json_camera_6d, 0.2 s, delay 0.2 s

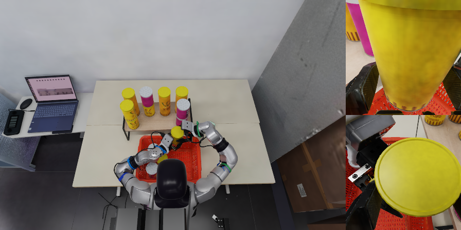R 27 103 1021, -83 25 50, 4 -87 50, 67. L 25 125 1063, 69 -47 55, 70 62 -35, 67. Camera 1174, 1 -51 -86
{"right": {"position": [0.027, 0.103, 1.021], "rotation": [-0.562, -0.432, -0.705, 0.041, -0.866, 0.498], "gripper": 0.067}, "left": {"position": [0.025, 0.125, 1.063], "rotation": [0.183, -0.628, -0.757, 0.702, 0.622, -0.346], "gripper": 0.067}}

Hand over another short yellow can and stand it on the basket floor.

{"right": {"position": [0.027, 0.104, 1.021], "rotation": [-0.564, -0.432, -0.704, 0.043, -0.867, 0.497], "gripper": 0.054}, "left": {"position": [0.025, 0.126, 1.064], "rotation": [0.183, -0.629, -0.756, 0.701, 0.622, -0.348], "gripper": 0.057}}
